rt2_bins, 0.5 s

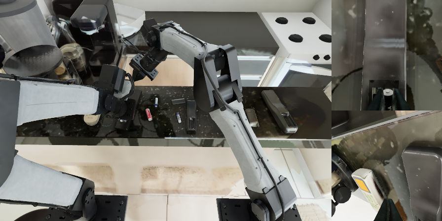R 437 155 79, -7 66 -75, -35 -72 -60, 0. L 317 168 39, 53 -6 -85, -12 -99 -1, 10. Camera -84 8 550, 62 3 -78, 3 -100 -1

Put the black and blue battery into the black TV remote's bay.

0 129 128 118 128 128 128 255 128 129 128 128 128 128 191
